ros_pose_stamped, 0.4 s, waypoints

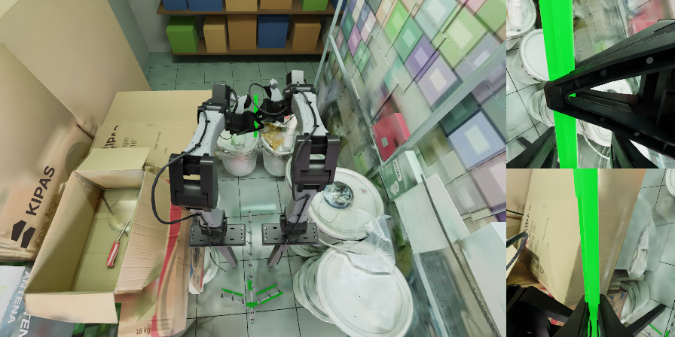R 388 -17 372, 28 73 -63, 30 -69 -66, 9. L 347 -16 359, 30 -72 -63, -32 -70 64, 42. Camera -188 13 994, 49 -2 -87, -2 -100 1
right_pose: {position: {x: 0.3876, y: -0.0173, z: 0.3719}, orientation: {x: -0.898, y: -0.084, z: -0.191, w: 0.387}}
right_gripper: {position: 0.0086}
left_pose: {position: {x: 0.3473, y: -0.0160, z: 0.3592}, orientation: {x: 0.897, y: -0.089, z: 0.207, w: 0.379}}
left_gripper: {position: 0.0423}

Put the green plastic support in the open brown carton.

right_pose: {position: {x: 0.3867, y: -0.0163, z: 0.3727}, orientation: {x: -0.897, y: -0.085, z: -0.189, w: 0.391}}
right_gripper: {position: 0.0000}
left_pose: {position: {x: 0.3493, y: -0.0141, z: 0.3474}, orientation: {x: 0.906, y: -0.075, z: 0.193, w: 0.370}}
left_gripper: {position: 0.0415}
